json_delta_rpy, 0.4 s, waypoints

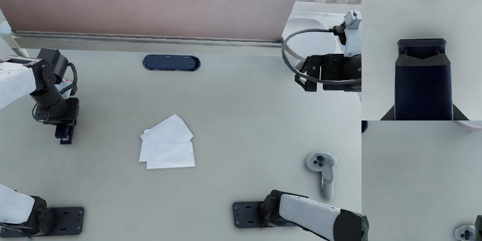R 272 -349 303, 47 1 -88, 2 -100 0, 98. L 274 279 37, -6 1 -100, 2 -100 -1, 31. Camera -2 2 703, 39 -9 -92, -3 -100 8

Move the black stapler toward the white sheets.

{"left": {"position": {"x": -53.1, "y": -61.6, "z": 16.3}, "rotation": {"roll": -1.0, "pitch": -2.6, "yaw": -49.9}, "grip": 0.00}}
